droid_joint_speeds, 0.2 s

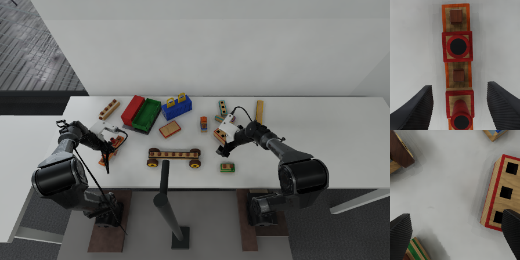R joints 12 83 -40 35 37 -72, 268 -170 90, 26 39 -88, 84 -54 1, 87. L joints 24 83 -45 -18 49 55, 256 356 77, 23 -11 -97, -39 -92 1, 51. Camera -175 -37 889, 54 0 -84, 0 -100 0

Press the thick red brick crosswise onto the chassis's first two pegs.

[-0.32, -0.05, 0.05, -0.01, -0.06, 0.10, 0.05, 0.00, 0.00, 0.00, 0.00, 0.00, 0.00, 0.44]
